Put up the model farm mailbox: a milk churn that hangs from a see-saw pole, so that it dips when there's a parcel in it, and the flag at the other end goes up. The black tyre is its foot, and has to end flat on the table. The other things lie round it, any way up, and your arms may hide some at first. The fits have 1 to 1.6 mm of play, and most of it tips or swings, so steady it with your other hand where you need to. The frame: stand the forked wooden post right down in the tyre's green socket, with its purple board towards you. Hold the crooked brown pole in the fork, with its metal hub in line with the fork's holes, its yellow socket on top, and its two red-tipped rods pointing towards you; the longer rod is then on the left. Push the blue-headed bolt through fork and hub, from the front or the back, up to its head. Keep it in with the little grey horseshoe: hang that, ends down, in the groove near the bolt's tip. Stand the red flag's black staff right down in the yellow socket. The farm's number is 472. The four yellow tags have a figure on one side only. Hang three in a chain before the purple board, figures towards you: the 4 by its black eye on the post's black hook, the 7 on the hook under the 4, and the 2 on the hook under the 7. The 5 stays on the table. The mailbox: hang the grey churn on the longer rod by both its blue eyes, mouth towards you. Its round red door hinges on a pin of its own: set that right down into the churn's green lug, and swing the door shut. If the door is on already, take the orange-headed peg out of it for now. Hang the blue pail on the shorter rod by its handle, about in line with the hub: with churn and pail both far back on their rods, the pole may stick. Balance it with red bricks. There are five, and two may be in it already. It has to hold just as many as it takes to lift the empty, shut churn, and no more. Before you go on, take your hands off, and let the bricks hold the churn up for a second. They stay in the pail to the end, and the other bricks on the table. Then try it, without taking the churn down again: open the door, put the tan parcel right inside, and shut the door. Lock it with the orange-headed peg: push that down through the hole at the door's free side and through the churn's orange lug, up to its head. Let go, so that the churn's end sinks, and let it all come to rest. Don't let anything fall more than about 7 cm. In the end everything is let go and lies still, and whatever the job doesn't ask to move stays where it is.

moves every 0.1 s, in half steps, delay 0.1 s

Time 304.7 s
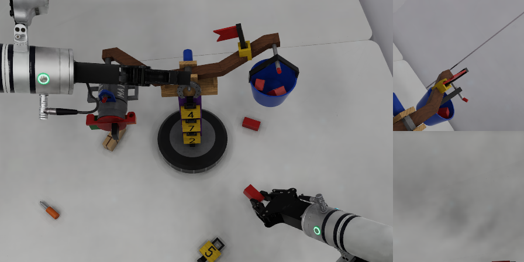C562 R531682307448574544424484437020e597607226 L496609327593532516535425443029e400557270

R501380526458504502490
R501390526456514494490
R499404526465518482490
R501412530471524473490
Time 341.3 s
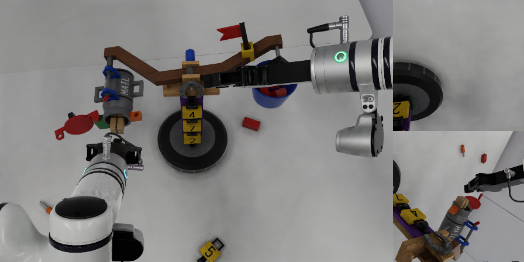C562 R506612327416548523447430453026e600591265 L465655324490574567401486501000e420591272

hold
L499500514
L499500526
L496498532
L499500530
L499500526e503478512
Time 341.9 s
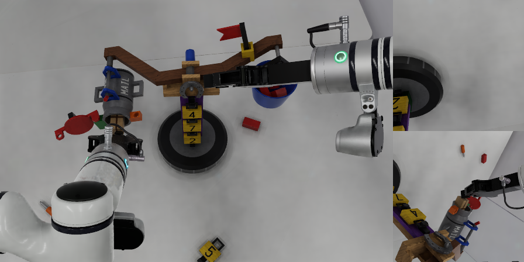C562 R506612327416548523447430453026e600591265 L465655329491574566401486501000e420590273

L499500524e503476514
L497496526
L497496526
L497498516
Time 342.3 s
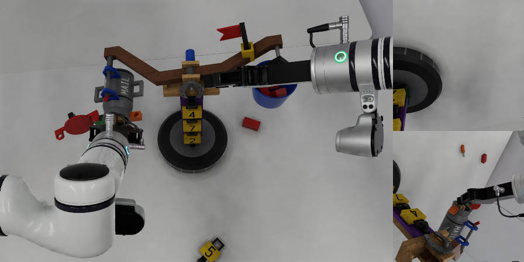C562 R506612327416548523447430453026e600591265 L465655334491574566401486501000e420586275

L500500506
hold
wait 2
L501500476
L500500454
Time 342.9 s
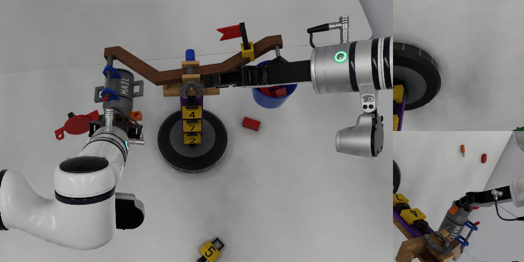C562 R506612327416548523447430453026e600591265 L465655335490574567401486501000e420586275

L478492449484494493500
L454482458473486487500
L428468494465478484500
L419464518457478482500
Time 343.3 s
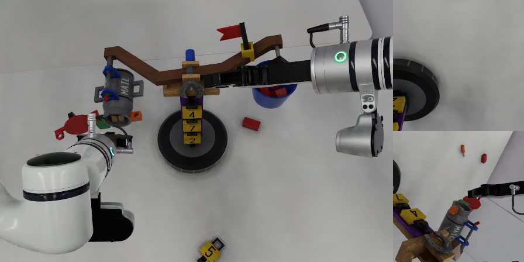C562 R506612327416548523447430453026e600591265 L460653326492583555400493497000e415583274

L416456542459470478500
L420458544459464478500
L428482539463464478500
L434502535469462478500
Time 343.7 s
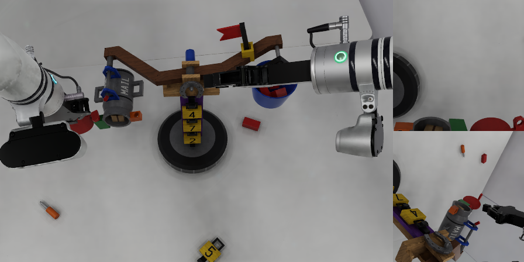C562 R506612327416548523447430453026e600591265 L444646333498596527402504478000e409572275

L455540522477472485500
L481564515483482489500
L502570506490492494500
L508560504
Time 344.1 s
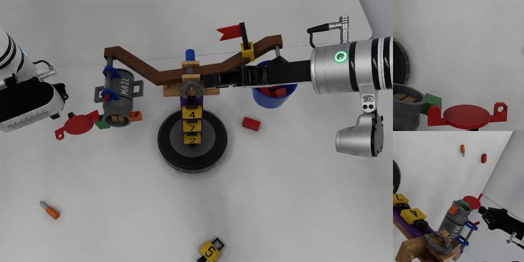C562 R506612327416548523447430453026e600591265 L435654338504599512408508461000e415571278

L508534502
L500514498
hold
hold
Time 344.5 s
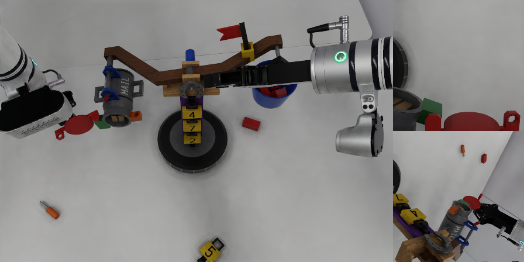C562 R506612327416548523447430453026e600591265 L436660338505599511409509460000e418574278

hold
L505500486
L509500474
L506500466498478496500
L498498466498456494500
L502496462498444492500
